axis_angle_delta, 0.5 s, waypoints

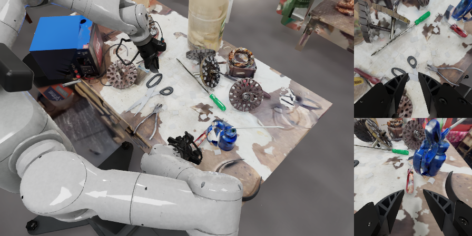R 394 -212 64, 75 4 -67, 5 -100 0, 46. L 523 121 162, 17 -20 -97, -77 -64 -1, 34. Camera 53 -459 942, 38 37 -85, 69 -72 -1

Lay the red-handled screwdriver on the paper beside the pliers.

right position: 0.1 1.2 -0.8; rotation: -0.32 0.16 -0.93 1.4; gripper: 4.6
left position: 0.0 0.0 0.1; gripper: 3.4
